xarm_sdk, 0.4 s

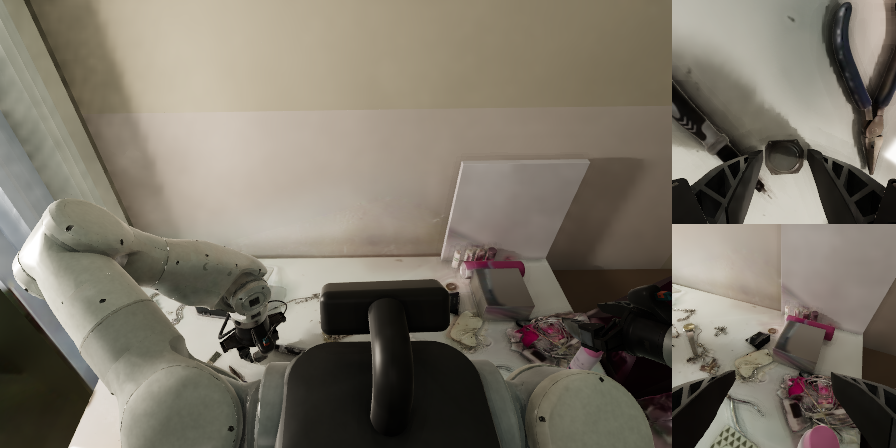R 252 -405 245, 76 30 -58, 38 -93 1, 80. L 332 232 12, -1 2 -100, -54 84 2, 36. Camera -191 43 876, 75 1 -67, -1 -100 -1
right.set_servo_cartesian([252.3, -404.6, 245.4, 179.4, -54.6, 22.5])
right.set_gripper_position(850)
left.set_servo_cartesian([331.6, 232.1, 12.4, 178.7, 0.2, -147.2])
left.set_gripper_position(388)

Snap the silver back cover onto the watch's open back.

left.set_servo_cartesian([333.1, 231.6, 11.4, 178.9, 0.2, -147.3])
left.set_gripper_position(288)
